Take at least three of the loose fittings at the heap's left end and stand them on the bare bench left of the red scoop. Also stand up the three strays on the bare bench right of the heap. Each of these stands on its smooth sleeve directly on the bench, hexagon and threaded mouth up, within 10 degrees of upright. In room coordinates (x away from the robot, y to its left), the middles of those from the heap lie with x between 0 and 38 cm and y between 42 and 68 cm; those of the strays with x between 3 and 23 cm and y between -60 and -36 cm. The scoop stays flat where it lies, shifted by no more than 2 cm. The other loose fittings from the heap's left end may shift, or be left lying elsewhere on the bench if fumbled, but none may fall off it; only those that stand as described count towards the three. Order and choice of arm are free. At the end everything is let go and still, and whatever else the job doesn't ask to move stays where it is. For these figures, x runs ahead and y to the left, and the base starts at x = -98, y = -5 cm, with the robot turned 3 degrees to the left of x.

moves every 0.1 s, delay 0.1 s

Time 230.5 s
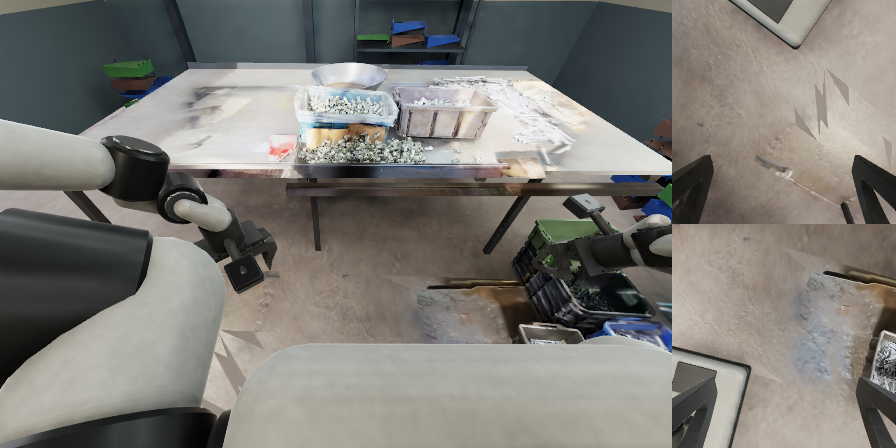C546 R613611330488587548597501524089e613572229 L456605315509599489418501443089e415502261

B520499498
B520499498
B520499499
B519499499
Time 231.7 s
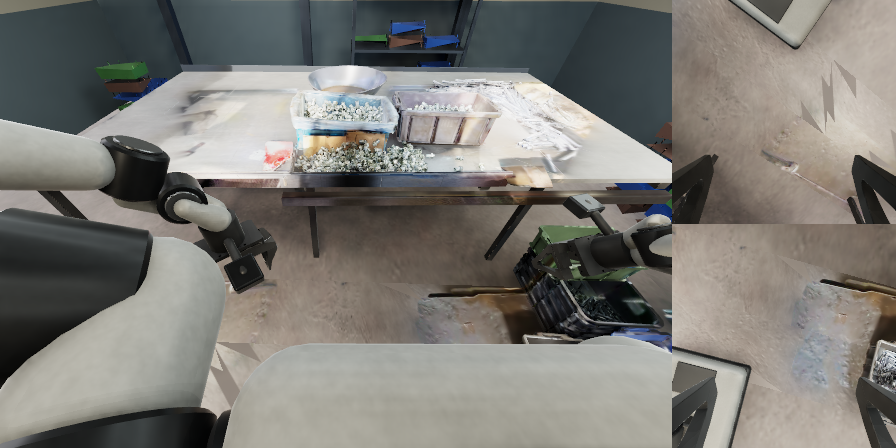C546 R616609331487587548597501524089e617570230 L459603314509599489418501443089e419500260

B519499498
B519499498
B519499499
B519499499
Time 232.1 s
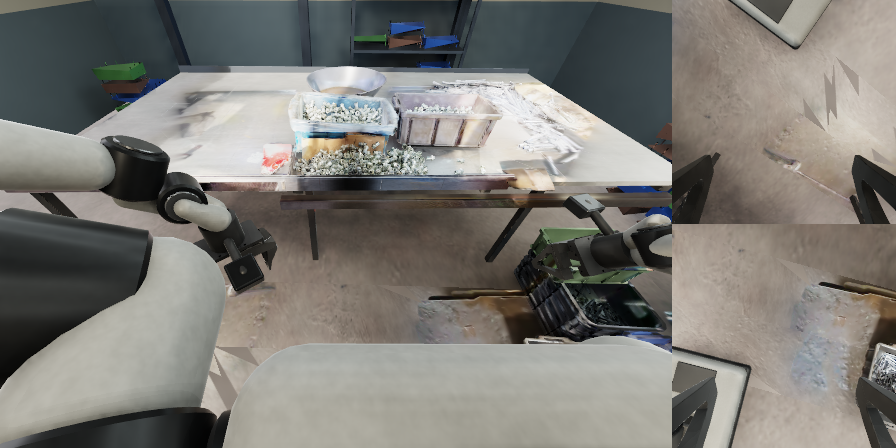C546 R614610328488587548597501522089e613571227 L457604315509599489417501444089e415501261

B519499499
B519499498
B519499498
B520499498
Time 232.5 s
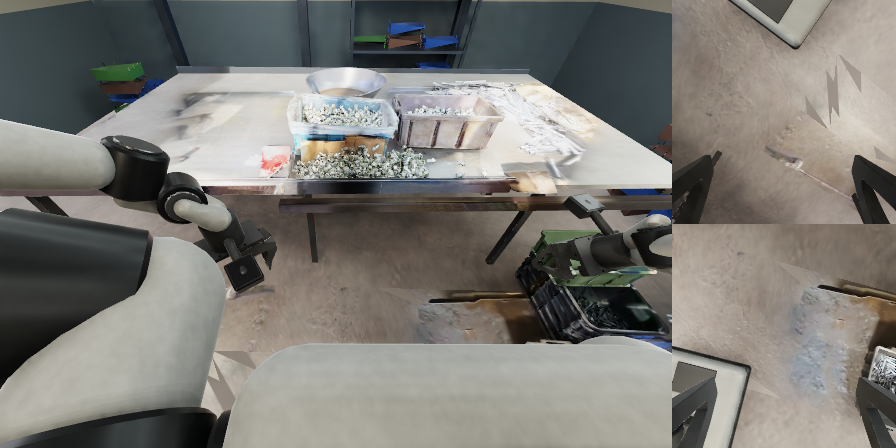C546 R615610332488587548597501523089e615570231 L458604318509599489417501444089e417501264

B520499499
B520499499
B519499499
B519499499
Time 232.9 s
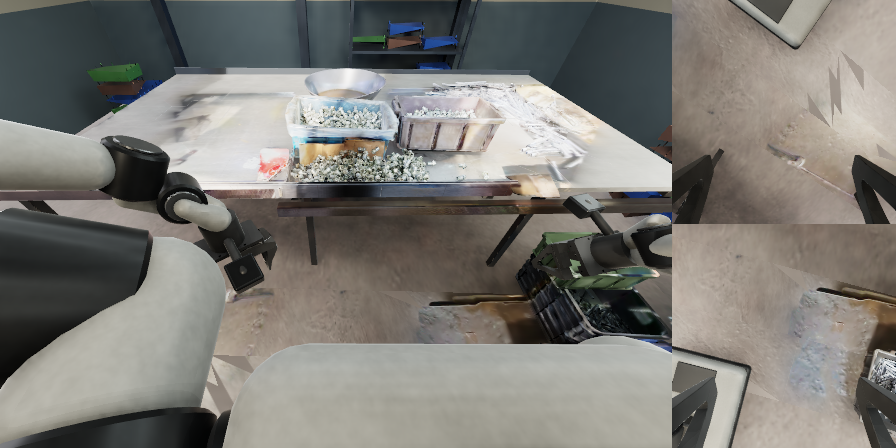C546 R615611333488587548597501524089e616572231 L458605317509599489418501443089e417502263

B519499498
B519499498
B520499498
B519499499
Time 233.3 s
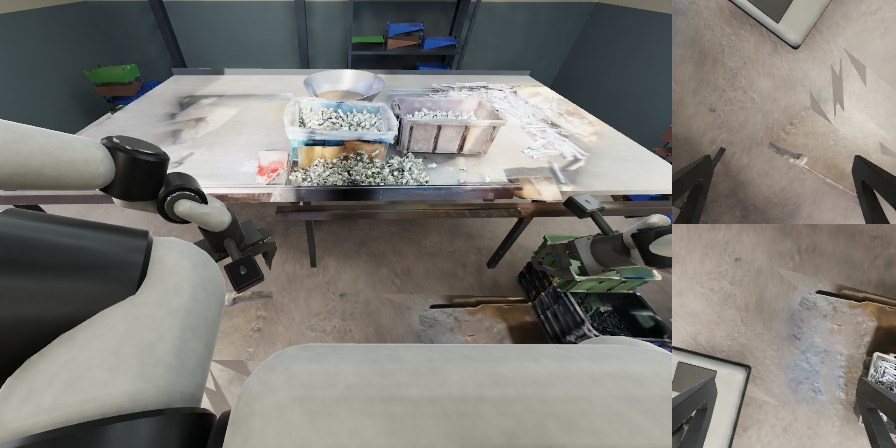C546 R616610333488587548597501524089e617571231 L459604317509599489418501443089e419501262

B519499499
B519499499
B519499499
B520499498
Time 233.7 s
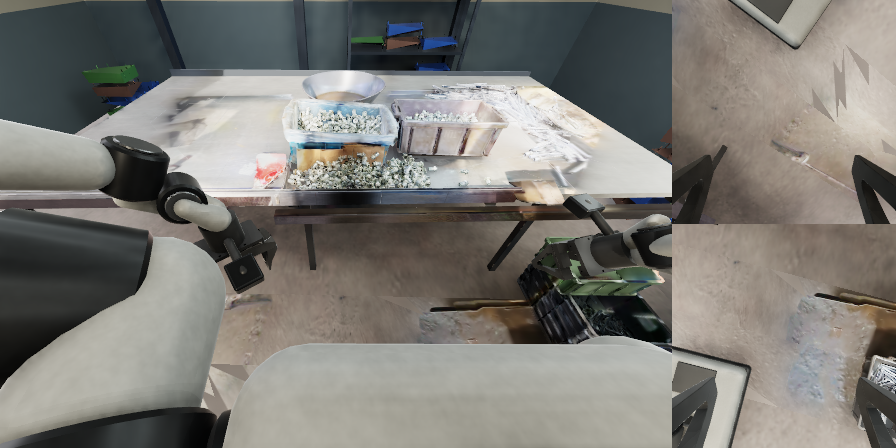C547 R615611329488587548597501524089e615572228 L458606314509599489418501443089e417503259

B520499498
B520500498
B519499499
B519499499
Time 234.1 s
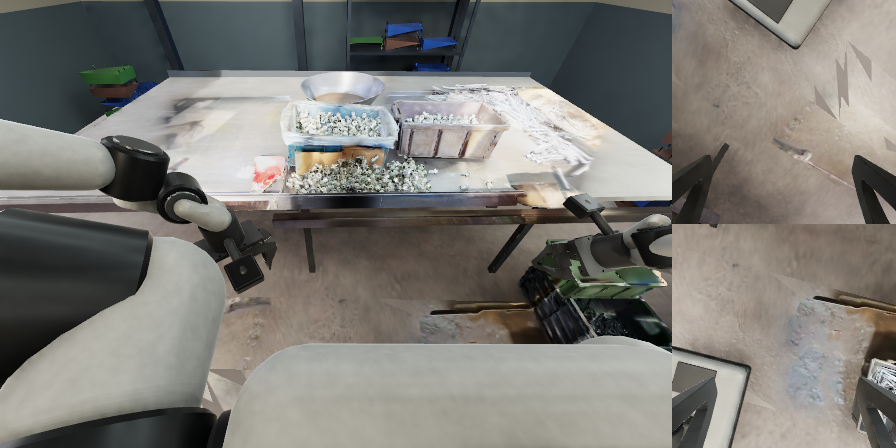C546 R616613330487587548597501524089e617573229 L459607314509599489418501443089e419504259

B519499499
B519499498
B519499498
B519499498
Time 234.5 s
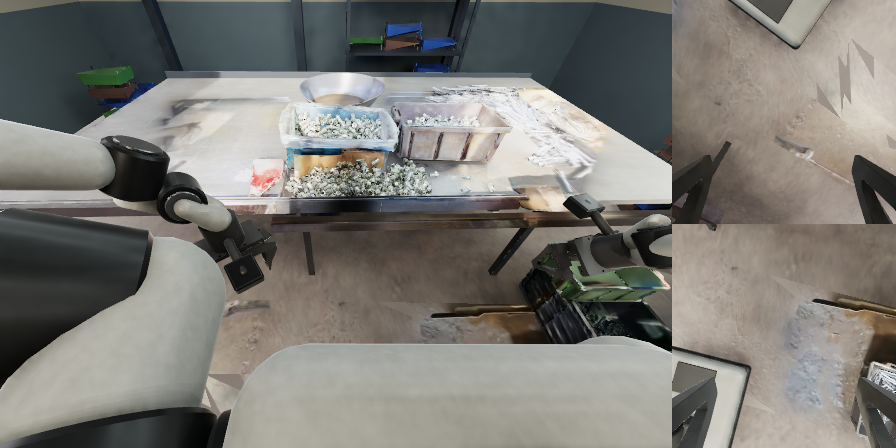C546 R615614337487587548597501524089e616574235 L458608321509599489418501443089e417505266

B519499499
B520499499
B520499499
B520499499
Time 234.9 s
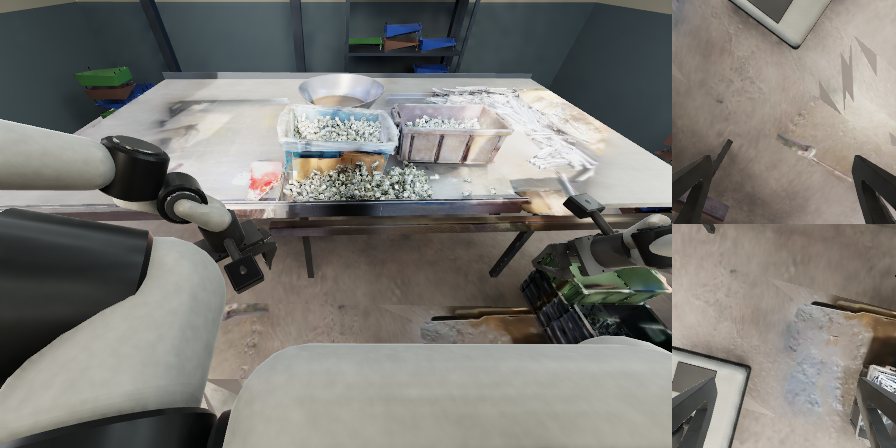C546 R617612332487587548597501524089e618573230 L460606316509599489418501443089e420503261

B519499498
B519499498
B519499498
B519499499
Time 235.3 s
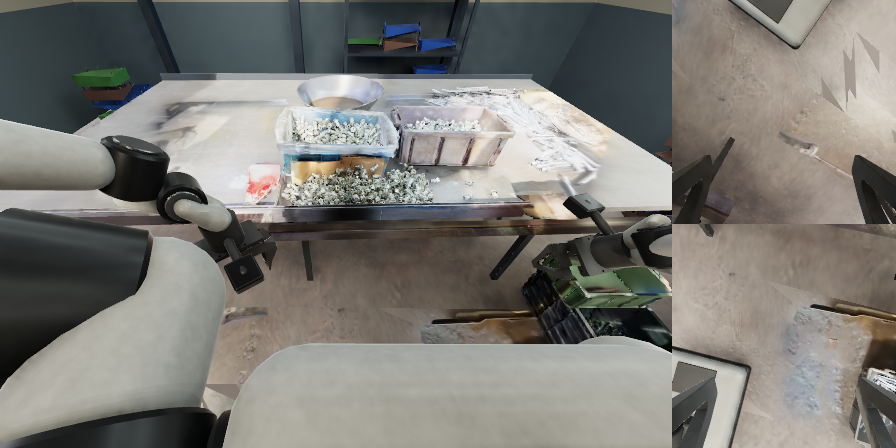C546 R615608330488587548597501524089e615568229 L458602315509599489418501443089e417499260

B519499499
B519500499
B519500498
B519499498
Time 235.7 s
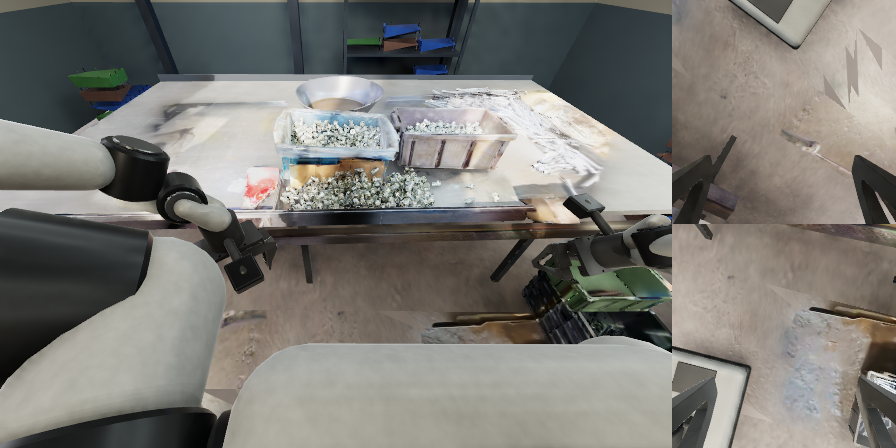C545 R613609334487587547597501525089e615570232 L456603316509599489419501442089e416500261

B520499498
B520499499
B520499499
B519499499
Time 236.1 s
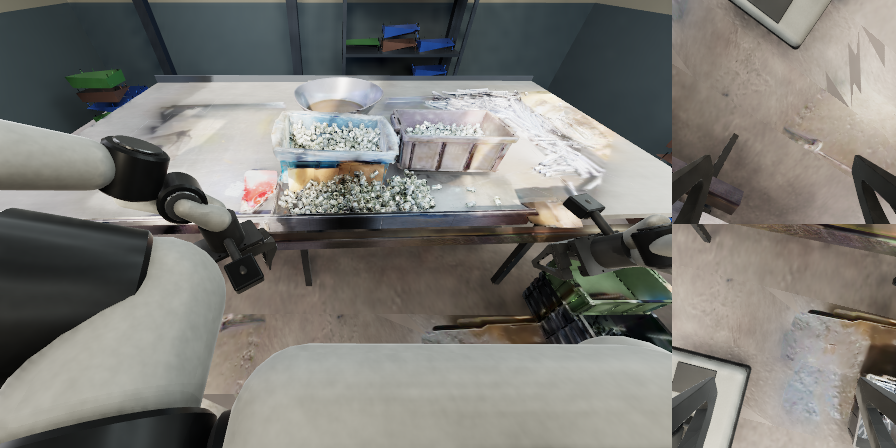C546 R617610332487587547597501526089e620570231 L460604313509599489419501441089e421501258

B519499499
B519499498
B519499498
B520499498
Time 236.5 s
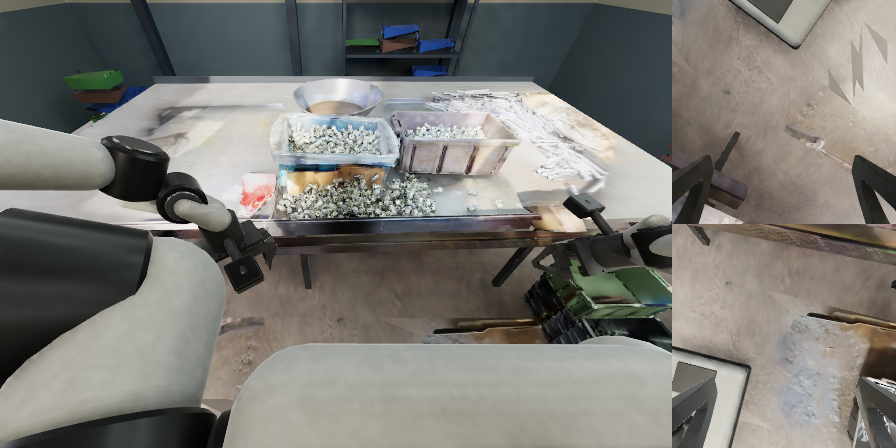C546 R615611334488587548597501523089e615572232 L458605320509599489417501444089e417502266

B520499499
B520499499
B519499499
B519499498
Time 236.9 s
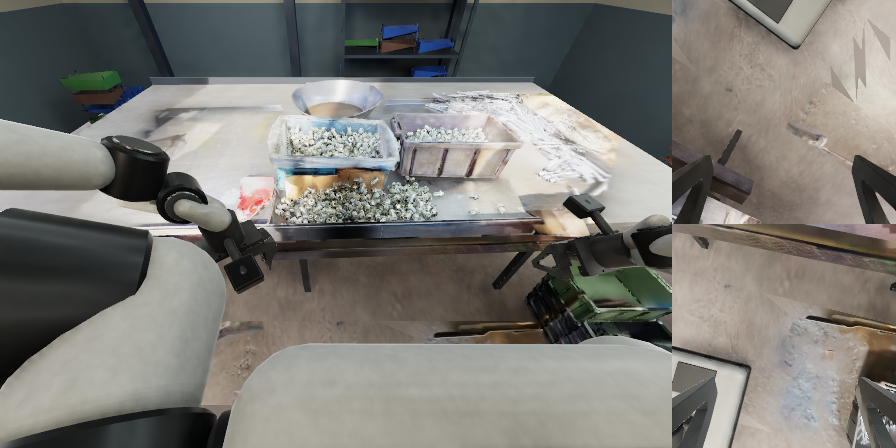C545 R616610331488587548597501524089e616571229 L459605315509599489418501443089e418502261

B519499498
B519499498
B519499499
B519499499
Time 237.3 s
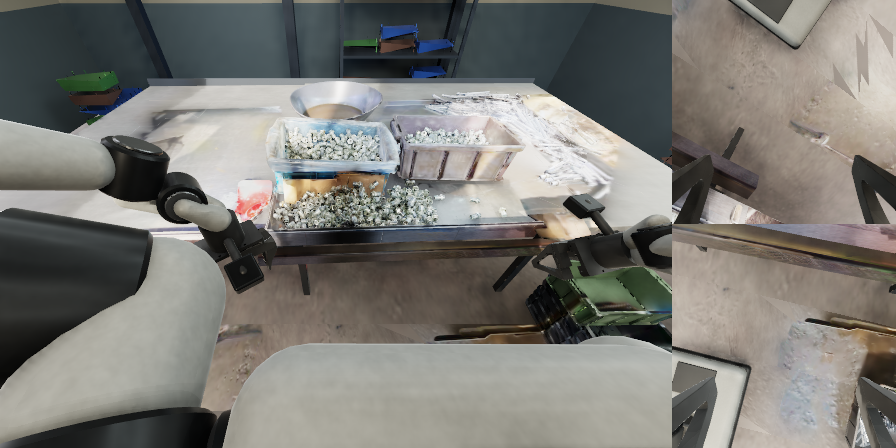C546 R615612330487587548597501524089e616572229 L458606314509599489418501443089e418503259

B519499499
B520499498
B520499498
B520499499
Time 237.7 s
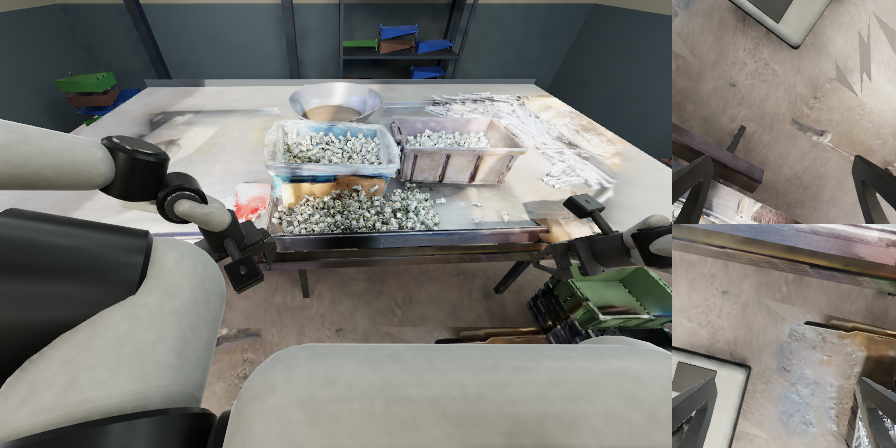C546 R614612331487587548597501524089e614572229 L457606314509599489418501443089e416503260

B519499499
B519499499
B519499498
B519499498
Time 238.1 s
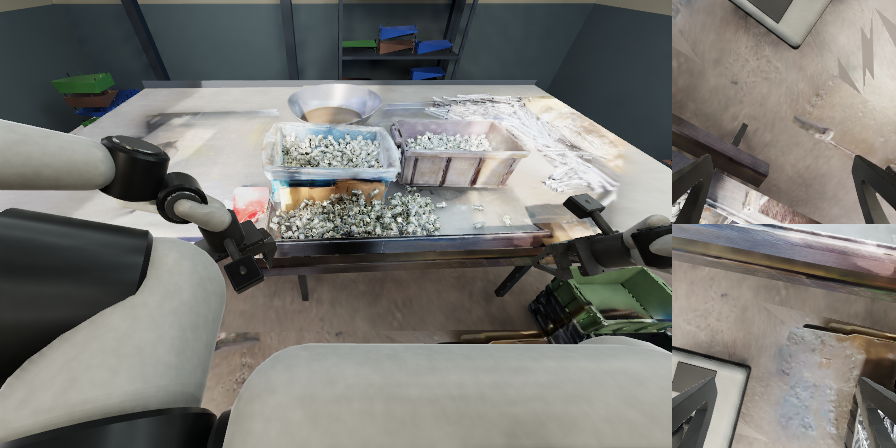C546 R615612329488587548597501523089e614572227 L457606314509599489417501444089e416503260

B519500498
B519500499
B520499499
B520499498
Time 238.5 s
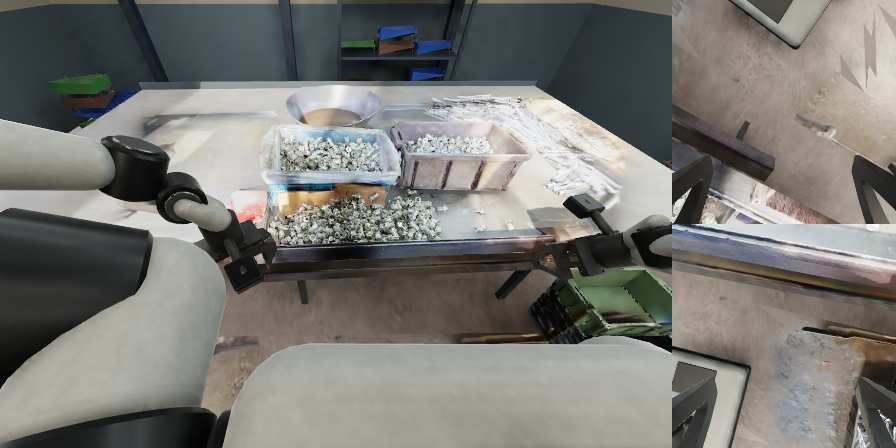C546 R615612327488587548597501524089e615573226 L458606311509599489418501443089e417503257

B520499499
B520499498
B519499498
B519499499
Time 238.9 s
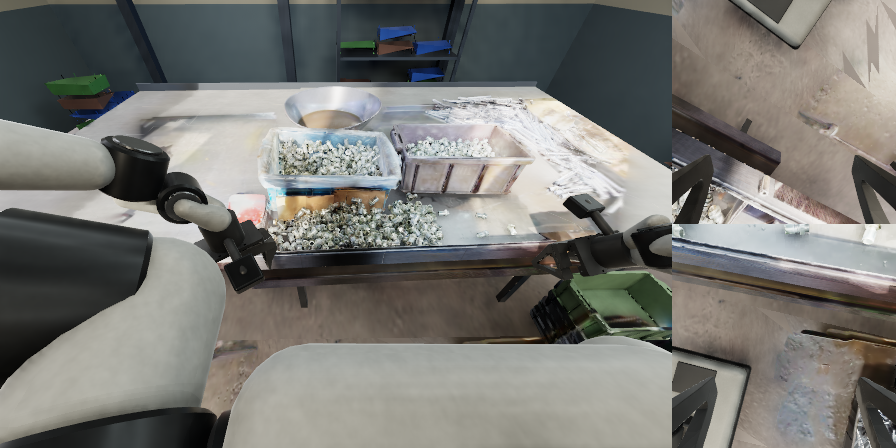C546 R612612328489587548598501521089e610572226 L454606316508599488416501445089e412503263

B519499499
B519499499
B519499498
B519499498
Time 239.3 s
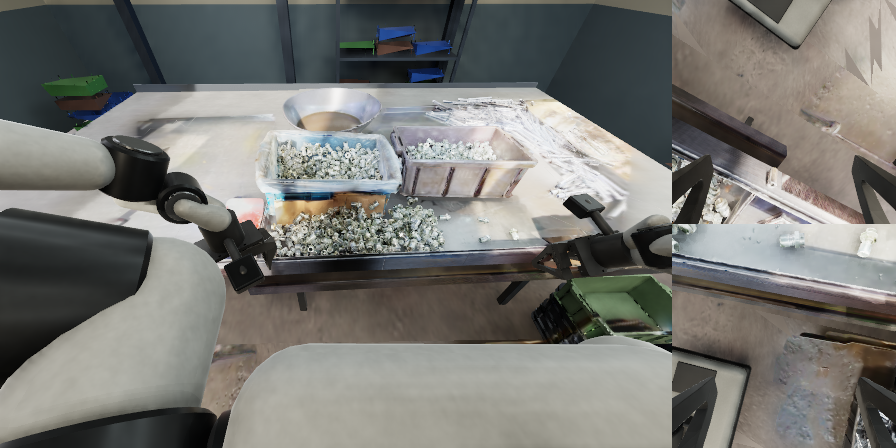C545 R615609334487587548597501524089e616570233 L458603318509599489418501443089e418500264

B519499498
B519499499
B520499499
B520499499
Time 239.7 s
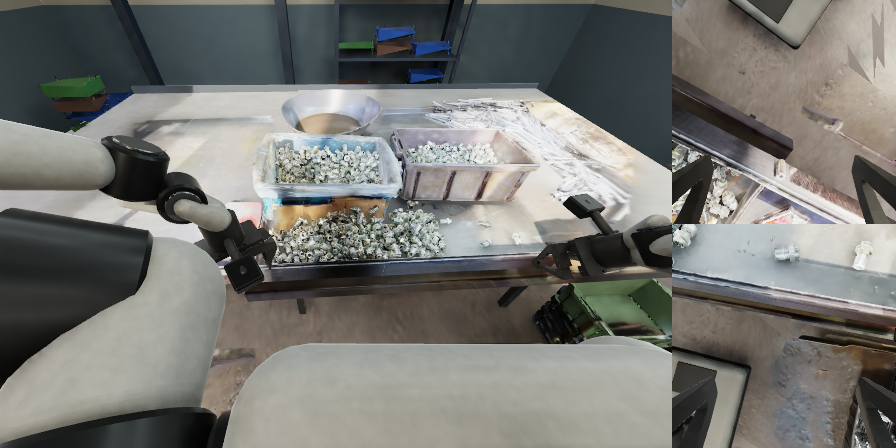C546 R612616333488587548597501524089e612577231 L455610317509599489418501443089e414507263

B520499498
B519499498
B519499498
B519499499
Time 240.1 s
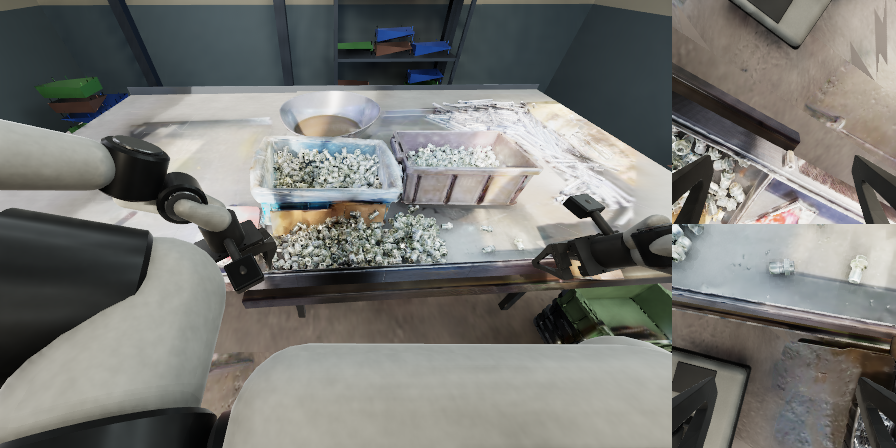C546 R610613333487587548597501524089e611574232 L453607317509599489418501443089e413504262

B519499499
B520499499
B520499498
B520499498
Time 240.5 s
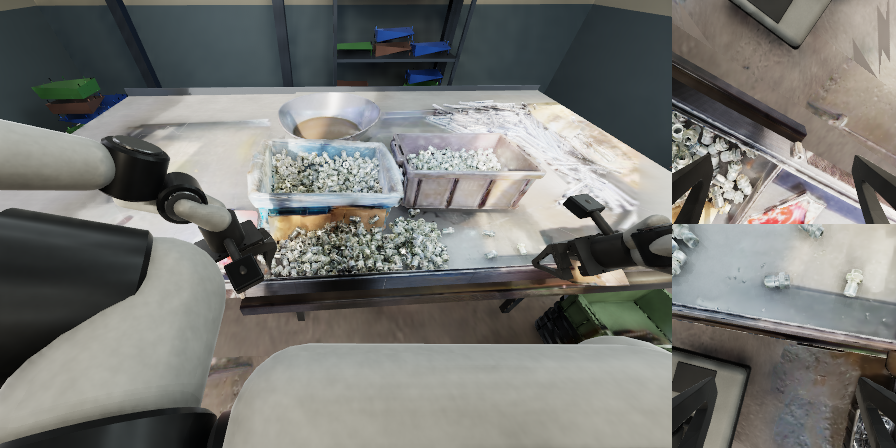C546 R615611332488587548597501524089e616572231 L458605316509599489418501443089e417502262

B519499498
B519499499
B519499499
B519499499
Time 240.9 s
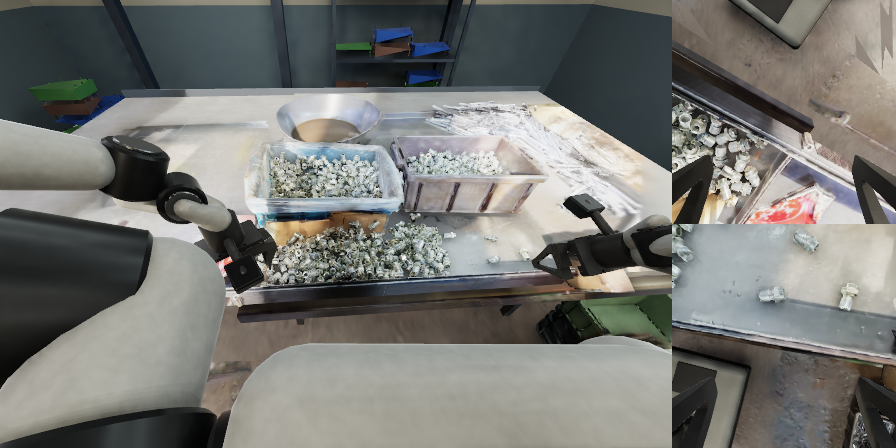C547 R613611330488587548597501524089e613572229 L456605314509599489418501443089e415502260

B519500498
B519500498
B519499498
B520499499
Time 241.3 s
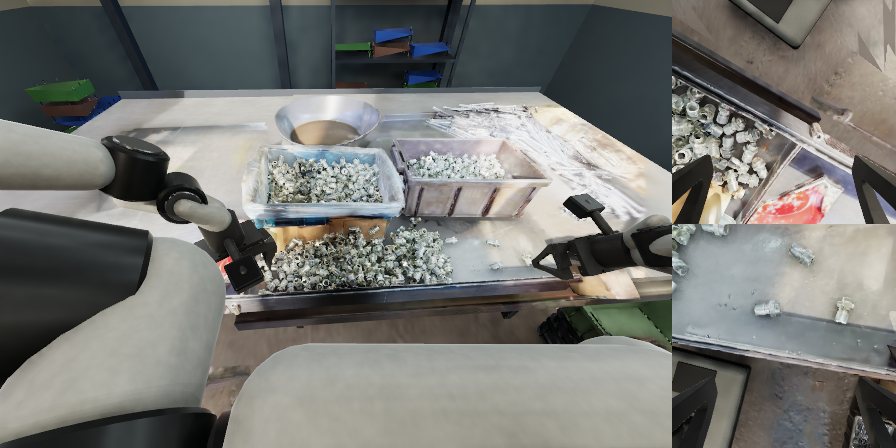C546 R615612330488587548597501523089e614573228 L457606316509599489417501444089e416503261

B520499499
B520499498
B519499498
B519499498
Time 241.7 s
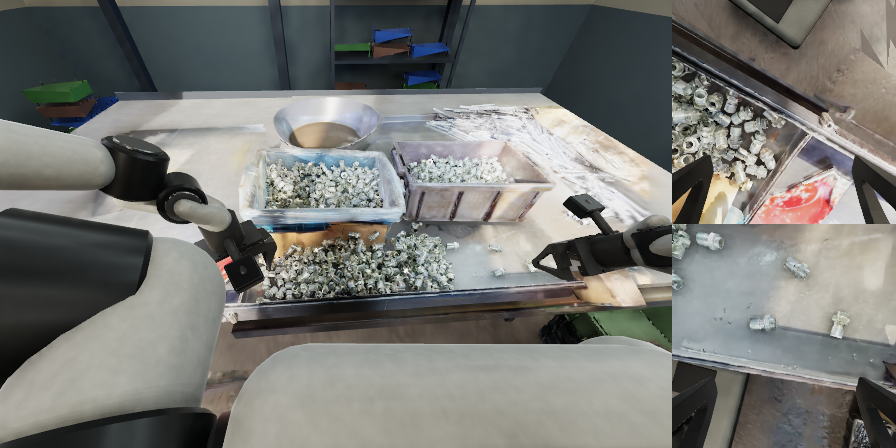C545 R613610332488587548597501524089e613571230 L456605316509599489418501443089e415501262

B519499499
B519499499
B520499499
B520499498
